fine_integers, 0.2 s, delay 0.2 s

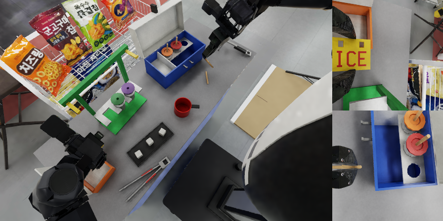R 401 -352 92, 25 3 -97, -18 -98 -8, 6. L 517 270 71, 46 3 -89, 3 -100 -1, 66. Camera 197 207 704, 26 -33 -91, -79 -62 0
40060,-35215,9225,-30460,2913,-3883,579,51667,26970,7094,-30324,-477,-7451,6637

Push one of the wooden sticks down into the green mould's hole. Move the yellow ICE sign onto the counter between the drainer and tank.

40365,-31538,11183,-29720,1793,-6123,0,45801,18872,6443,-30487,286,-7639,2516
